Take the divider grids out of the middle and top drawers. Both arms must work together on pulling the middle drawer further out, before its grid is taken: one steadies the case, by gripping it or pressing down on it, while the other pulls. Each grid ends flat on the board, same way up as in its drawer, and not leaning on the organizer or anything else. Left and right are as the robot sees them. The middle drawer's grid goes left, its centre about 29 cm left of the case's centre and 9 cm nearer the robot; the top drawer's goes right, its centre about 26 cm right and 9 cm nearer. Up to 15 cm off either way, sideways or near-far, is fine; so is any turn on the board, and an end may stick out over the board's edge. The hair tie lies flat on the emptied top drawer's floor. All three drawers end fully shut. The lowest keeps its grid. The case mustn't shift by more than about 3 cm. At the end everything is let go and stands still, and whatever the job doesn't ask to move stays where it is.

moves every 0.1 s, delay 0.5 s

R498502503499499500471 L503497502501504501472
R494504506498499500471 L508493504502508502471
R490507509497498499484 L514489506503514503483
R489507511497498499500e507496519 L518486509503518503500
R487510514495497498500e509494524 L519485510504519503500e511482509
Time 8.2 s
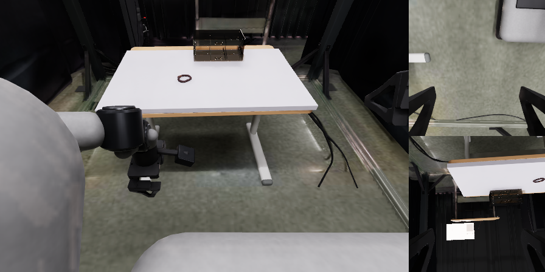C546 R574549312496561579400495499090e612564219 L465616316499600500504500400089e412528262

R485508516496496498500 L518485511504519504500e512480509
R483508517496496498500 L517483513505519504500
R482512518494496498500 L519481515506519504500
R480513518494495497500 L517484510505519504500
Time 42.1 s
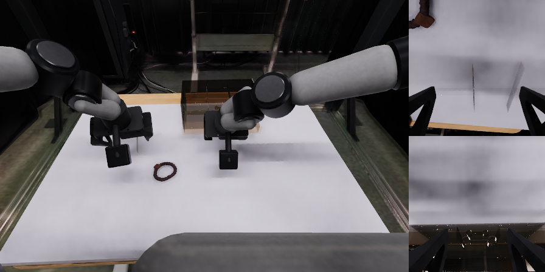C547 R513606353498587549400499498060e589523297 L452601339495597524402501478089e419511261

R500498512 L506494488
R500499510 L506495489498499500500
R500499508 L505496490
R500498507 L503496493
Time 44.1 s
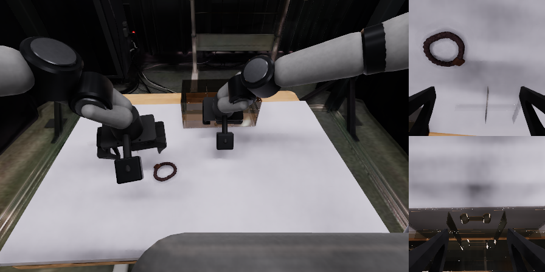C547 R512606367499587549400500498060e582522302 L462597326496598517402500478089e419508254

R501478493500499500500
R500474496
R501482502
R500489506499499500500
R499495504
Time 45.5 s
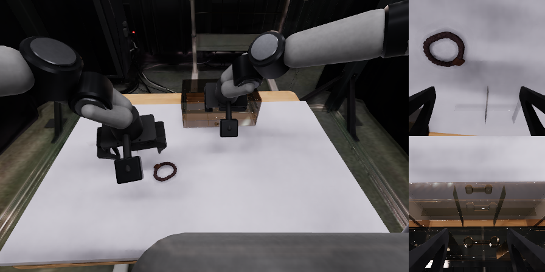C547 R513596368498587550400500496060e584518299 L462597326496598517402500478089e419508254

R500501499500500500494
R500500500500500500488
R500500499500500500488
R500500500500500500488
R500500500500500499488
R500500500500500500488
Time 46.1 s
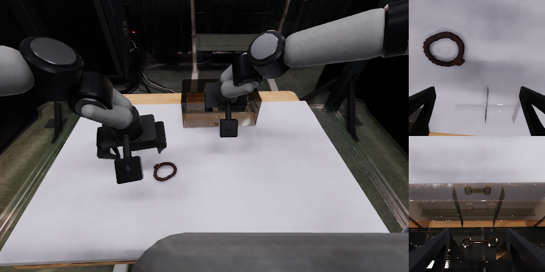C547 R513596368498587550400499496056e584518299 L462597326496598517402500478089e419508254

R501500500500500500488
R501500500500500500488
R500500500500500500494
R500500500500500500494
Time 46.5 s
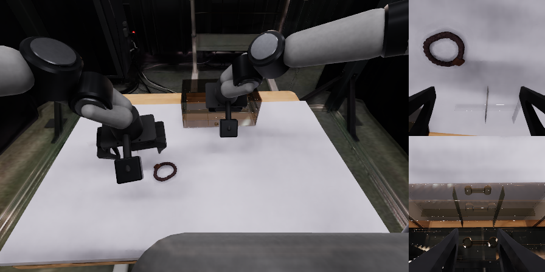C547 R513596368498587550400500496037e584518299 L462597326496598517402500478089e419508254

R501500490500500500494
R501500480500500500504
R501500469
R502499464
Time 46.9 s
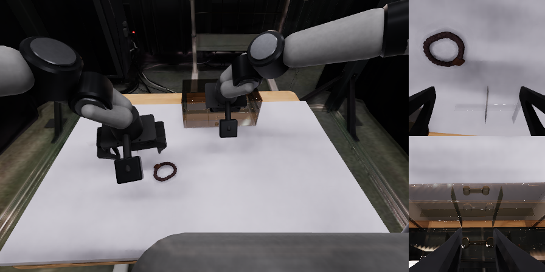C547 R513597368498587550400500496032e584518299 L462597326496598517402500478089e419508254

R501499475
R501499478
R502499476
R502500474
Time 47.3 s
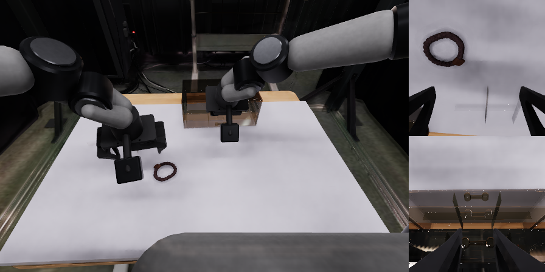C547 R513597363498587550400500496032e586517297 L462597326496598517402500478089e419508254

R501500486
R500500488
R501499487
R501499486e507506496
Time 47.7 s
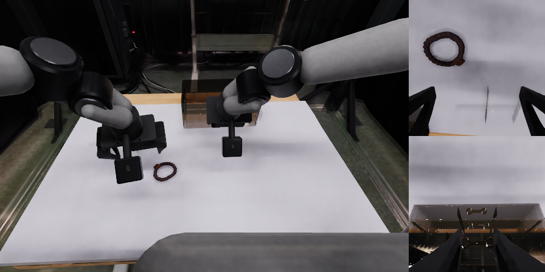C547 R513597352497587550400500495032e590517294 L462597326496598517402500478089e419508254

R501500489e506506497
R500498494
R500499495
R500498494
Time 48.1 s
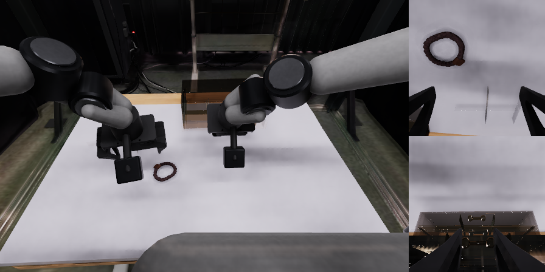C547 R514597346497587550400500495032e593517292 L462597326496598517402500478089e419508254

R501498493
R501498493
R500498495
R500498498
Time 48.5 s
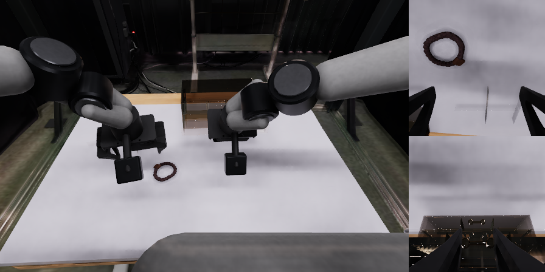C547 R514597342497587549400500495032e595518291 L462597326496598517402500478089e419508254

R500498500
R500498500
R500498500
R500498500
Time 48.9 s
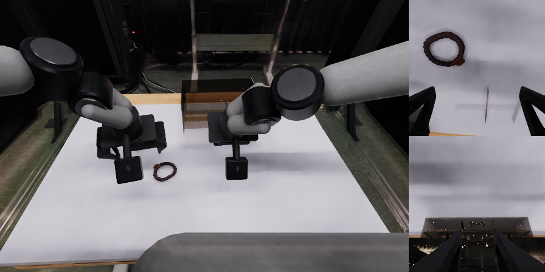C547 R514597339497587549400500495032e596518290 L462597326496598517402500478089e419508254

hold
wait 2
R500499501501500500540
R500499501501500500540
R501501500500500499540
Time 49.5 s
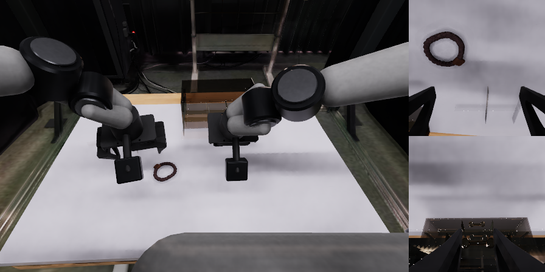C547 R514596339497587549400500495032e596518290 L462597326496598517402500478089e419508254

R501501499499500499527
R500501499500500500515
R500501500500500500505
hold
hold
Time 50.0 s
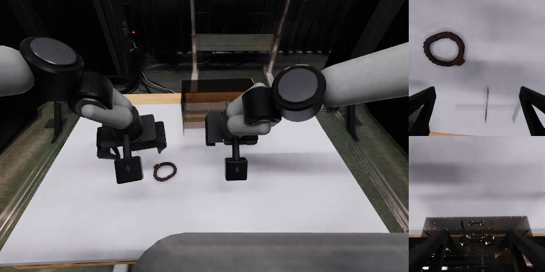C547 R514596339497587550400499496069e596518290 L462597326496598517402500478089e419508254

hold
R500490500499500500500
R500479499498500500500
R499471513497501500500
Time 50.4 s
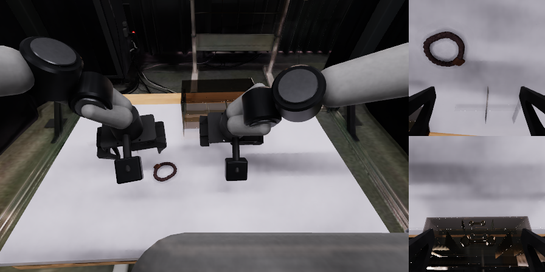C547 R514596339498587550400500496090e596518290 L462597326496598517402500478089e419508254

R498469529497502501500
R499485536496502500500
R498501530496500499500
R497506522e489503512
R497512511e494507508
R499516505
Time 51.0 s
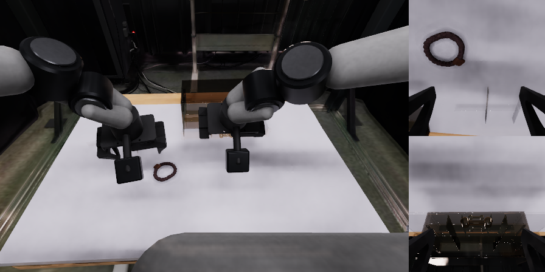C547 R514589341497589546400499496090e595516289 L462597326496598517402500478089e419508254

R499516503
R499511503
R499509502
R499508502
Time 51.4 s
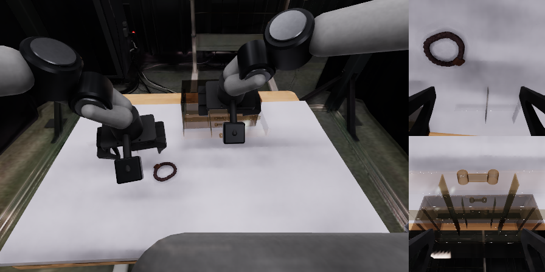C547 R513587352499590543400501497090e591514292 L462597326496598517402500478089e419508254

R499509501
R500509501
R500509501e496498502
R499507501e496497502
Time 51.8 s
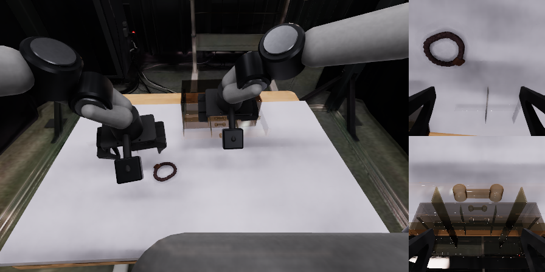C547 R513592352499591542400501496090e590517294 L462597326496598517402500478089e419508254

R499505499
hold
hold
hold
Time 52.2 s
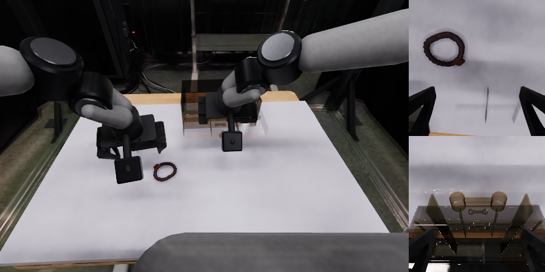C547 R513595353499590543400500497090e590518295 L462597326496598517402500478089e419508254

hold
hold
hold
R500501500499500500494
R500501500499500500494
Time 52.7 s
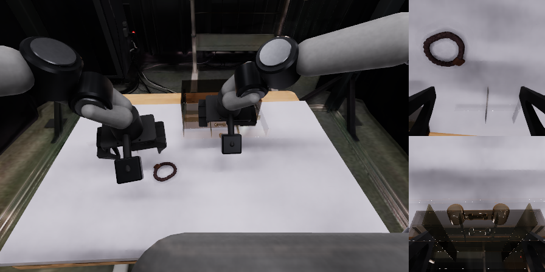C547 R513597353499591542400500497090e589518295 L462597326496598517402500478089e419508254

R501500500499500500488
R502500501500501500488
R502500501500501500488
R501499501500500500488
R500499500500500500494
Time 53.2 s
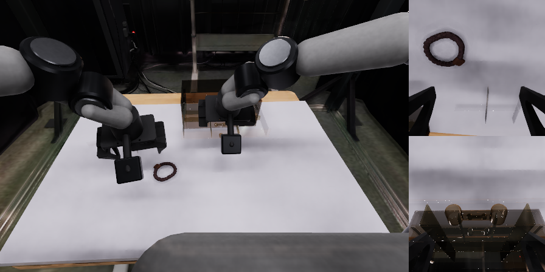C547 R513597353498591542400500496085e589518295 L462597326496598517402500478089e419508254

R500500500500500500494
R500496500496500500494
R500492500492500500504
R500489500486500499500
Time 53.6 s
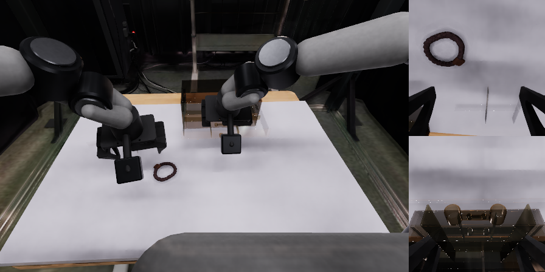C547 R513597353498591542400500496072e589517295 L462597326496598517402500478089e419508254

R500486500483499499500
R500485500484499499500
R499487500486499498500
R499490490492499498500
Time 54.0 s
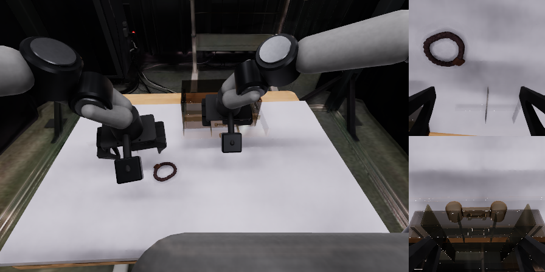C547 R513596353498592539400499496072e588517296 L462597326496598517402500478089e419508254

R499492482e510503495
R500485478e516502490
R499475483
R514475490502502500500
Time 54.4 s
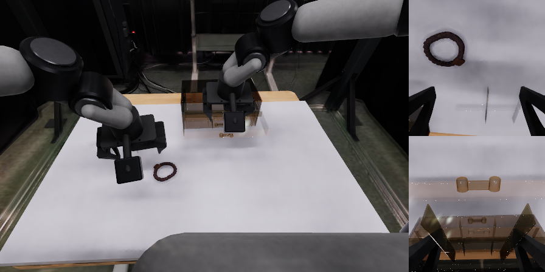C547 R514592352498599516400499496072e584515297 L462597326496598517402500478089e419508254

R523473495504502500500
R517481500503502501500
R520492501504501501500
R530500499504501499500
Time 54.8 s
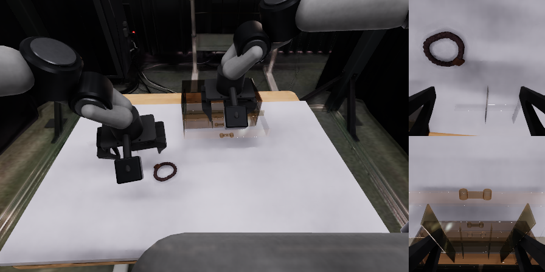C547 R514587346500599511400500495072e586514296 L462597326496598517402500478089e419508254

R539499502505502500500
R524497503503502500500
R523498502503502500500
R530500501504502499500
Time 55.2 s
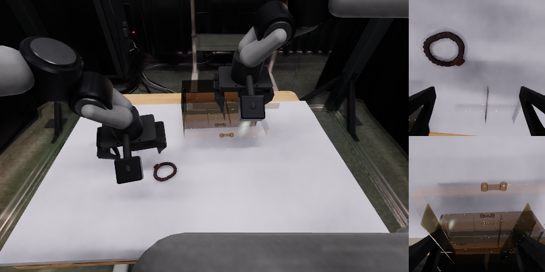C547 R520579345499599515400499498072e593513290 L462597326496598517402500478089e419508254

R539500503505503500500
R524499502504501500500
R523501502503501500500
R529502504504501499500
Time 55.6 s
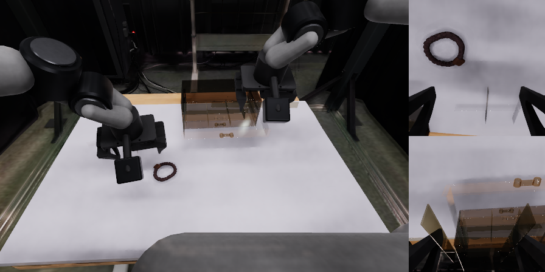C547 R532579345500598520400500500072e602516284 L462597326496598517402500478089e419508254

R538503507505503500500
R523502503503502500500
R522503505503502500500
R528504509504502499500
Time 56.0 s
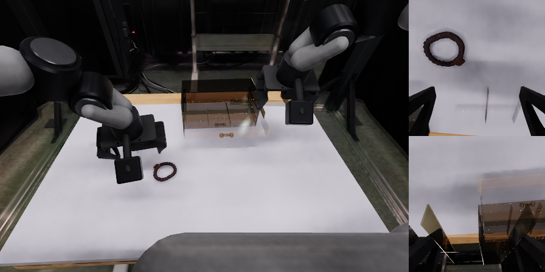C547 R543579347500597526400499503072e609522277 L462597326496598517402500478089e419508254

R536505512505503500500
R522503508503502501500
R520503509504502501500
R525507513505502500500
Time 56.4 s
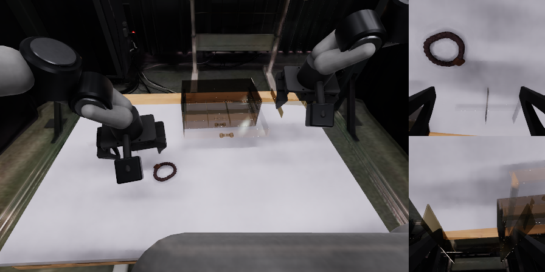C547 R554579349501595531400500506072e614528272 L462597326496598517402500478089e419508254

R534509516506504501500e506509490
R520506509503502501500e504502494
R509513505
R502520506503498501500
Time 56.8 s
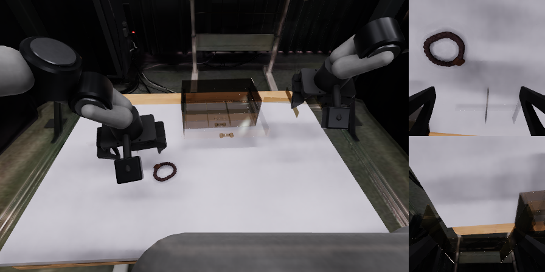C547 R565582352504593535400501508072e617533268 L462597326496598517402500478089e419508254

R507531507
R504538503e500504503 L506504500
R500537503e499499506 L511508501
R497531501 L513511500
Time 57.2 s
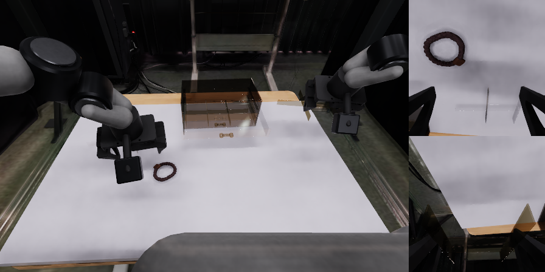C547 R576587356505592539401500513072e619536266 L462597326496598517402500478089e419508254

R496512504 L509508499
R498511501 L510511499
R498511501e498492505 L513512502
R499512501e498489506 L516514499
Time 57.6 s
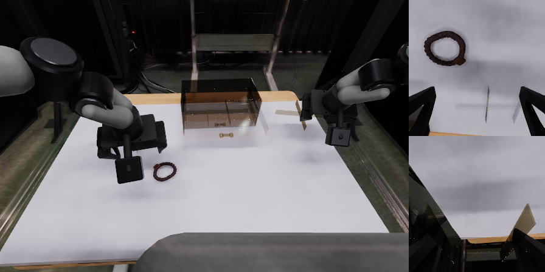C547 R579601358504592539401499513072e619539266 L462597326496598518403500477089e419508254

R497507501 L513511499
R496497506 L509509500
R497502502 L508507500
R497503502e498492505 L507507499
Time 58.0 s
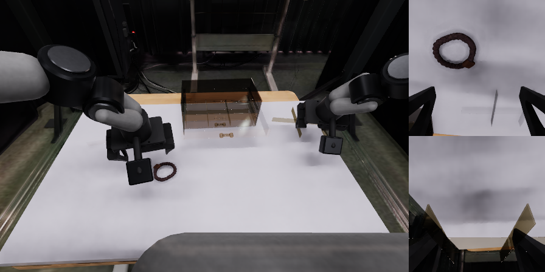C547 R578607359504591540401499512072e618539268 L466600327496598518403501477089e419509257

R497503502e497490506 L506506500
R497504500 L505506500
R496498504 L505506499
R497501502 L505506499
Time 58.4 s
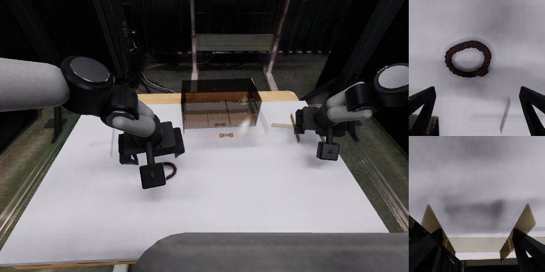C547 R579611359505592540401500512072e618537269 L471604327497598518403501477089e420511262

R497501501 L505505499
R497500501 L503503500
R497499502e498494503 L501502500
R497498501e498493503 L500502500
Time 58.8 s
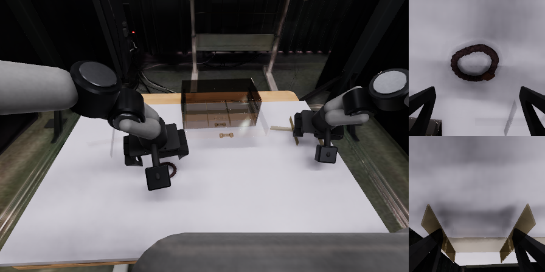C547 R579614358504592539401500512072e618535270 L473605327497598518403501477089e420511264

R498499500 L500502500
R497497501 L500502500
R498498501
R499498501
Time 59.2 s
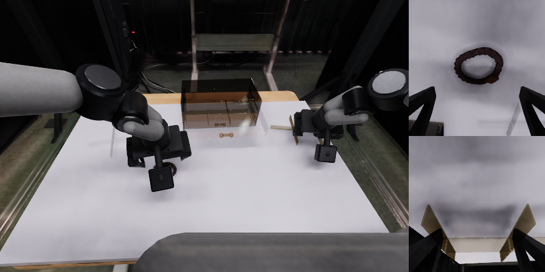C547 R579614359505591540401500512072e617535270 L474606327497598518403501477089e420512265

hold
hold
hold
hold
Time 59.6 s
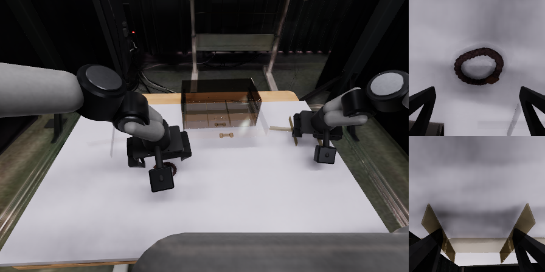C547 R578615359504592540401499512072e617534271 L474606327496598518402500478089e420512265

hold
R500501500500501500519
R500501500500501500519
R500501499499500499513
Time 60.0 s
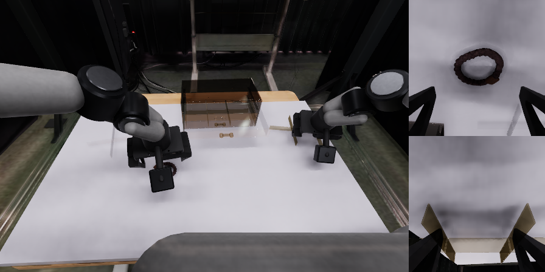C547 R578614359504591540401499511072e617534271 L474607327496598518402500478089e420512265

hold
hold
hold
R501489500 L500508499
R501477499 L500517497
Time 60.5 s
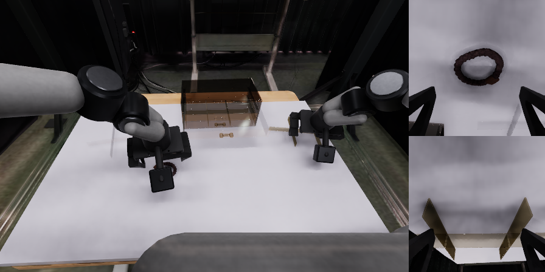C547 R578614359504591541401499511089e617533271 L474607327496598518402500478089e420512265

R501466496 L501520495
R501464493 L503516498
R501477494 L502507502
R502483490e508514483 L502505501
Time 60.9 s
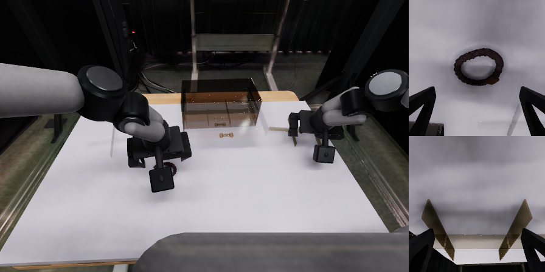C547 R578614359505591540401500511090e617533271 L474607327496598518402500478089e420513265

R502486483 L501504501
R501487482 L501504501
R501489486 L501503501
R501488490 L502502502
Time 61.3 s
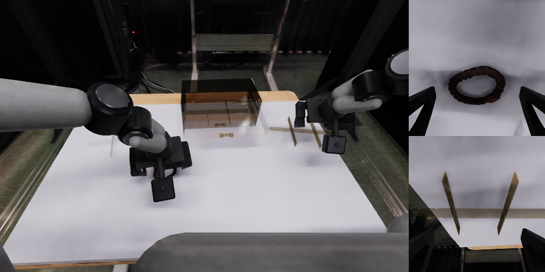C547 R578602358505591541401501511090e619532267 L474614325495598517402499478089e420515267

R501491492 L502502501
R500492493 L502501502
R500493494 L501500502
R500494495
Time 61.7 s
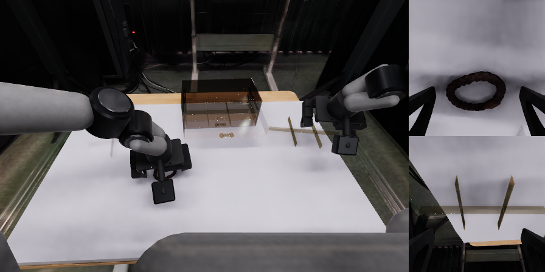C547 R579598351505592540401501512090e621538261 L474615325495598517402499478089e420516268

R500494496 L501500502
R500495495
R500494495
R500495497
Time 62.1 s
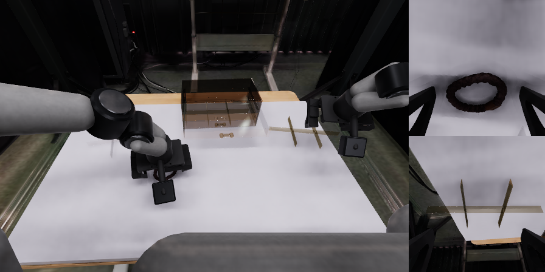C547 R580595348505592540401500512090e622542257 L474616325495598517402499478089e420516268

R499496499
R500497499
R500498499
R499498500
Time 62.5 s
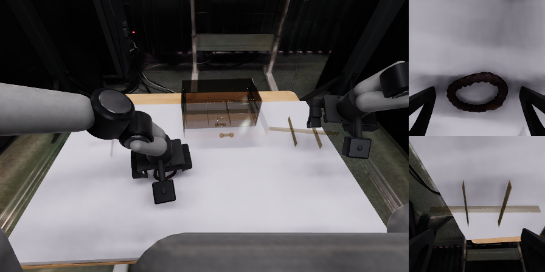C547 R580594346505592540401500512090e623544255 L474616326496598517402500478089e420516269

R499498500
hold
hold
hold
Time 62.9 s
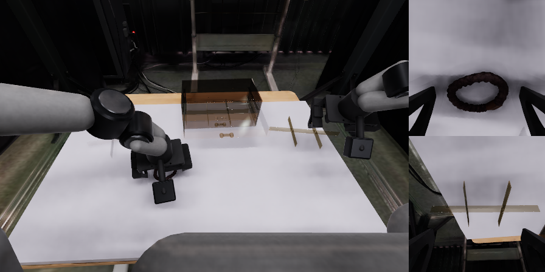C547 R580593346505592540401500512090e623545255 L474616326496598517402500478089e420516269

hold
L500500500499500500495
L500501500499500500495
L500502500500500500490
